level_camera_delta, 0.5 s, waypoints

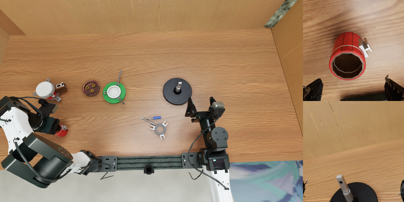R 201 715 244, -13 5 99, 95 28 11, 96. L -458 795 143, 2 100 -1, 99 -2 -17, 68. Camera 907, -1 95 32, 100 1 0

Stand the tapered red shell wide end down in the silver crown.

R500500500 L491542502500498501499
